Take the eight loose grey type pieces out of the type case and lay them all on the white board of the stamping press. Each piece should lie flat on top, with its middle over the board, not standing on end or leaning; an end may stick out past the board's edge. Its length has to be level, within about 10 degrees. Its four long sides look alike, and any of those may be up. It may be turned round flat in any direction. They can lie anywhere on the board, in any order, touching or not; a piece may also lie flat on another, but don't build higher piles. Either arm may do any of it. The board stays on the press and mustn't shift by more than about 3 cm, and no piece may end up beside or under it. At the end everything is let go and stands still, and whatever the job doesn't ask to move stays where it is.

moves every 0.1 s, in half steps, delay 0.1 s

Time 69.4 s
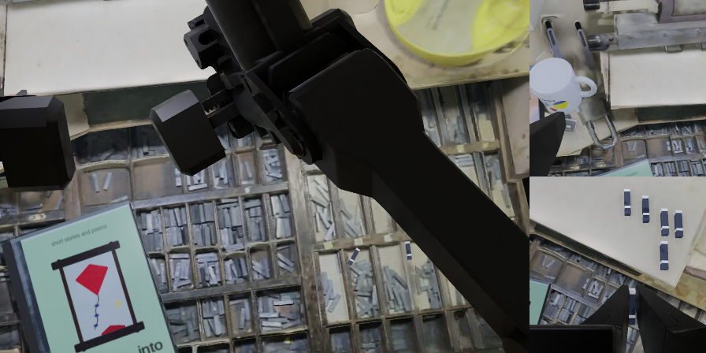C571 R492661328470583547585501553003 L441632309497563577600499505086

R490502526489500493497
R492502527489500493497
R490500526491500493497
R490502526491500493497
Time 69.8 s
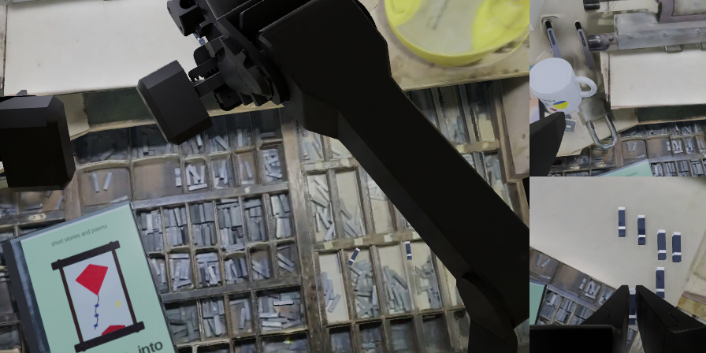C571 R490662334475588541585500552003 L441632309497563577600499505086

R490500526491500495497
R495508521493500497497
R498514516
R499514508
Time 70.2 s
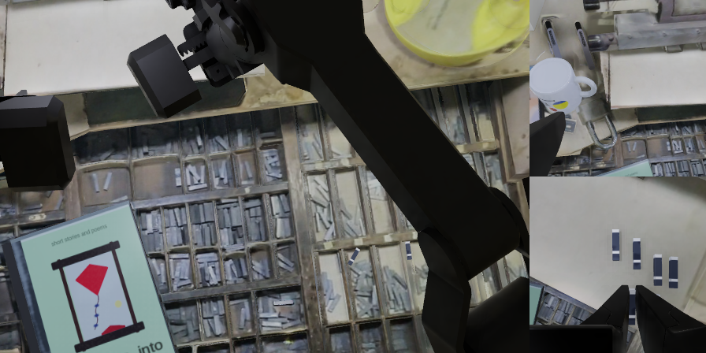C571 R489663339477590536585500552003 L441632309497563577600499505086

R500506502
hold
hold
R500502500500500500514
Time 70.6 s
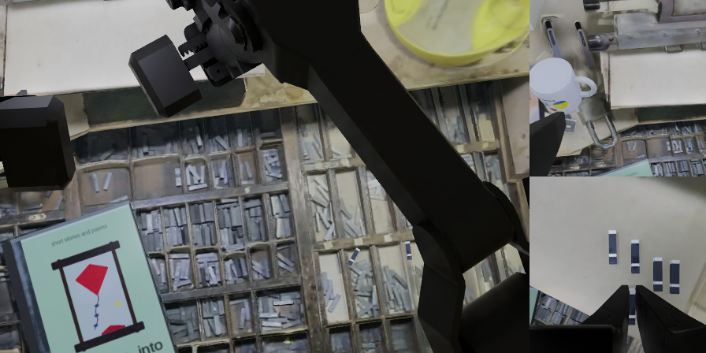C571 R489664340478591536585500552003 L441632309497563577600499505086

R500502500500500500508
R500500500500500500506
R500500500500500500495
hold
